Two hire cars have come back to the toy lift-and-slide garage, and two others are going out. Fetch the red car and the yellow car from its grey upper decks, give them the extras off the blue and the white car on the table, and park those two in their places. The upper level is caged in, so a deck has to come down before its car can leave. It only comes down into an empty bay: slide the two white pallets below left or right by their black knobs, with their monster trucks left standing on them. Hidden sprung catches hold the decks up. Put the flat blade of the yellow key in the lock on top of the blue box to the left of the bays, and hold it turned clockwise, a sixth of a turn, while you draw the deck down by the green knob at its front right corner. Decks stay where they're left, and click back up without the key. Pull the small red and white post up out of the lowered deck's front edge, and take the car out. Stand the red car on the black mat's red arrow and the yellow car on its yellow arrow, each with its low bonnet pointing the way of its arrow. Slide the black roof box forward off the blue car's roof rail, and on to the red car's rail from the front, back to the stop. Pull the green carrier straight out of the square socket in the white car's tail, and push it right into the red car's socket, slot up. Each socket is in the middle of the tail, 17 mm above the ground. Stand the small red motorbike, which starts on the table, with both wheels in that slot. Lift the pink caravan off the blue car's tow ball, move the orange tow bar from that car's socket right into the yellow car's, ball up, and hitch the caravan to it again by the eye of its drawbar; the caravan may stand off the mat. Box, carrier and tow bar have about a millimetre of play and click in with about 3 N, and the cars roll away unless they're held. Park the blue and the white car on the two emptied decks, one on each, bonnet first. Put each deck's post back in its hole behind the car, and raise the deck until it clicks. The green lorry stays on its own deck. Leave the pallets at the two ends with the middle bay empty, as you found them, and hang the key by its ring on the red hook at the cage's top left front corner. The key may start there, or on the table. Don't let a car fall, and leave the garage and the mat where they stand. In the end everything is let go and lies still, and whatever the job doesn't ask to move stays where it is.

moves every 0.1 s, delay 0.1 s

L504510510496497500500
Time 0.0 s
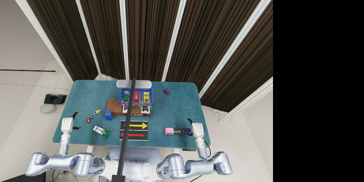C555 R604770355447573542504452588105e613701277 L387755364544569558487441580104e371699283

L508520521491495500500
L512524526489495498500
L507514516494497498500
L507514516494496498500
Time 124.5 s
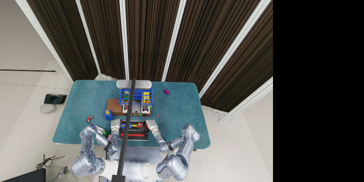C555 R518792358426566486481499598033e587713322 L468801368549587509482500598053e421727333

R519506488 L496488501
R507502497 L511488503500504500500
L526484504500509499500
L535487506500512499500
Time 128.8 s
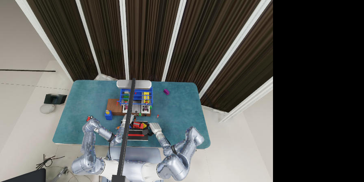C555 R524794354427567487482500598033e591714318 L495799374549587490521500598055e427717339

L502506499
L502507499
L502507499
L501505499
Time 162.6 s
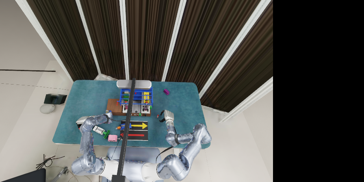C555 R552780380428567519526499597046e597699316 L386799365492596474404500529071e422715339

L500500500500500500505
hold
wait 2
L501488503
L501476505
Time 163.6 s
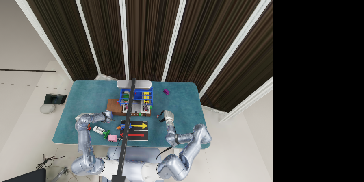C555 R552780380428567519526499597046e597699316 L386789370491597476409502542076e416705340

L498497514501519497500
L497497515501519497500
L498499515502519497500
L498500514502518497500
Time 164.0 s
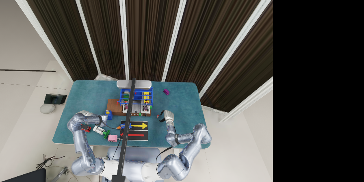C555 R552780380428567519526499597046e597699316 L386788376490598480424505565076e408697338

L499502513501518497500
L499503513501519497500
L499506512501519497500
L499507511500519497500
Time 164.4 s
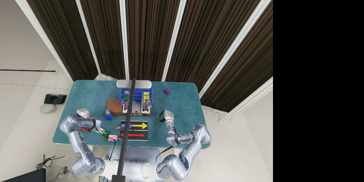C555 R552780380428567519526499597046e597699316 L386788382490598485444506583076e401693334

L500508510500519497500
L500508509501519497500e478500482
L500508506501519497500e478501480
L500508504501519497500
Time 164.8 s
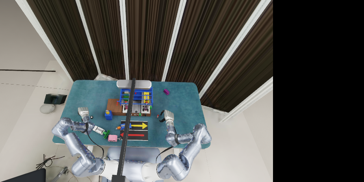C555 R552780380428567519526499597046e597699316 L386791387490599490469507595076e393692328

L500508503501519497500
L499508502501519498500
L498508501501519498500
L498508500500519498500
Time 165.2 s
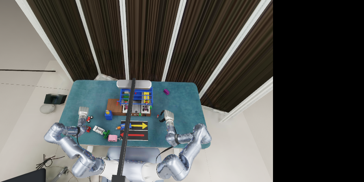C555 R552780380428567519526499597046e597699316 L386794389493600495495505600075e385693320

L498507499501520498500
L499507499501520498500
L499510498500520499500
L500511498501520499500
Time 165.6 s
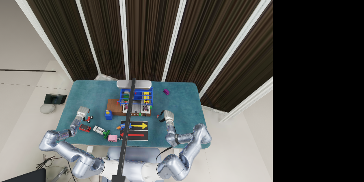C555 R552780380428567519526499597046e597699316 L385796390499600498521502598075e379697311

L500511498501516501500
L501512497500511503500
L503510499500507501500
L502508500500506499500
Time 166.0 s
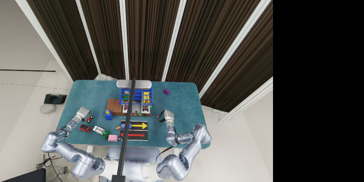C555 R552780380428567519526499597046e597699316 L384800390499600500538501592075e379702311

L502509499500506499500
L502509499500506500500
L503506499500503500500
L502502500
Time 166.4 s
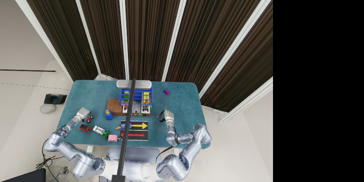C555 R552780380428567519526499597046e597699316 L384802390500600500544500590075e381706312

L503501500
L502501500
L502501499
L502501499
L502501500
L502501500
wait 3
L502506499
L501512499
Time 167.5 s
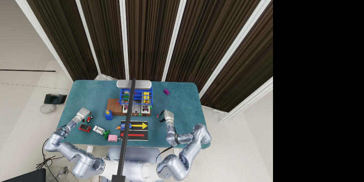C555 R552780380428567519526499597046e597699316 L385803390500600500545500589075e381707312

L501512499
L500511498
L500508499
L500506498
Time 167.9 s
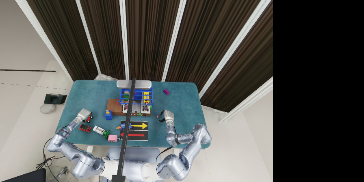C555 R552780380428567519526499597046e597699316 L385807390500600501545499590075e382711313

L500504499
L500504499
L500503498499501500465
L500501498499501500465
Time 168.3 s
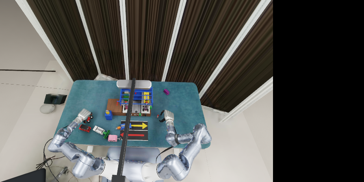C555 R552780380428567519526499597046e597699316 L385809390500600500545500590063e383713313

L499500500500501501490
L500500500500500500491
L500500500500500500491
L500500500500500500491
L500497499
L500494499
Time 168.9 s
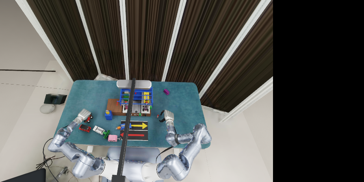C555 R552780380428567519526499597046e597699316 L385809390500600500545500589051e383712313

L499485500
L499478501
L498484502
L498495502
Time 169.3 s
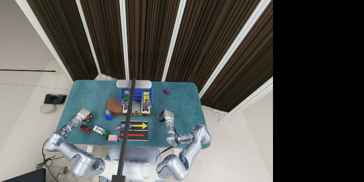C555 R552780380428567519526499597046e597699316 L385803390500600500545500589050e381707313

L500500500
L501500500
L515502502500496500490
L529504505500492500490
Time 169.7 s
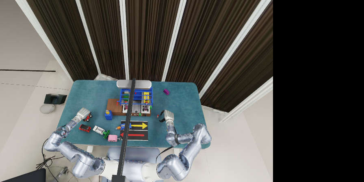C555 R552780380428567519526499597046e597699316 L386802390499600500544500590050e381706313

L533503505499490498490
L518502502499493498490
L515503501499494497490
L515504502500494499490
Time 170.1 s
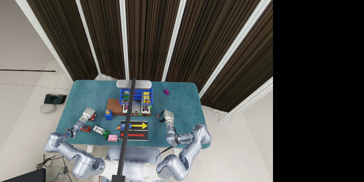C555 R552780380428567519526499597046e597699316 L396804392499600500536500593050e380706311

L518503502500494497490
L513502502499495498490
L509501502500497499490
L507503502
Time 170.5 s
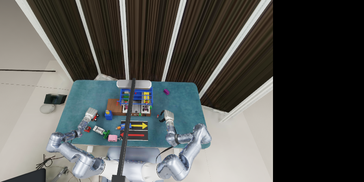C555 R552780380428567519526499597046e597699316 L401805392499600500530501595050e381708312

L503506500
L501507500
L501507501
L501508500500499500490
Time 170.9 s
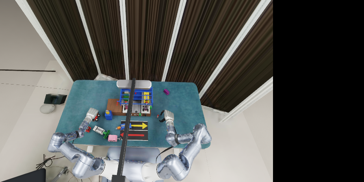C555 R552780380428567519526499597046e597699316 L403807393501600500529500596050e382710312

L502506500
L501503500
hold
hold
